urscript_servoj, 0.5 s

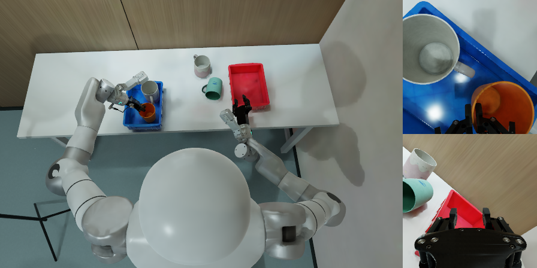R joints 18 44 -53 -103 15 24 -41, 541 -196 169, 99 1 -11, 8 -73 67, 37. L joints -56 38 54 -58 -15 47 -62, 560 254 99, 21 -40 -89, -75 -65 11, 5. Camera -7 -14 1184, 36 -1 -93, -2 -100 0
servoj([0.3089, 0.7664, -0.9259, -1.8010, 0.2581, 0.4210, -0.7118]) # right
rq_move(123) # right
servoj([-0.9794, 0.6699, 0.9428, -1.0201, -0.2682, 0.8134, -1.0862]) # left
rq_move(237) # left

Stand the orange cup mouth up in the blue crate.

rq_move(118) # right
servoj([-0.9490, 0.6374, 0.9430, -0.9695, -0.2707, 0.7719, -1.0601]) # left
rq_move(255) # left
